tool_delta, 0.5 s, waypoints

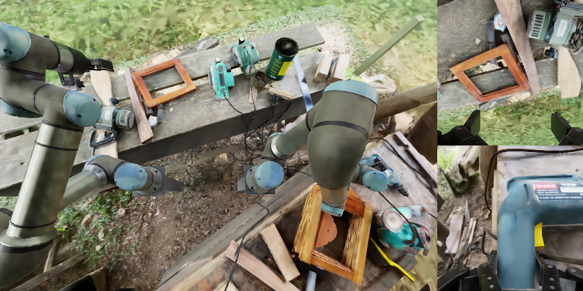R 722 906 137, 49 83 27, 50 -1 -87, 48. L -442 556 459, 0 86 50, -100 1 -1, 87. Camera 989, 0 96 28, 100 0 0

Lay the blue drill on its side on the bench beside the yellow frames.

R500498500500500500520 L500500500500500500501
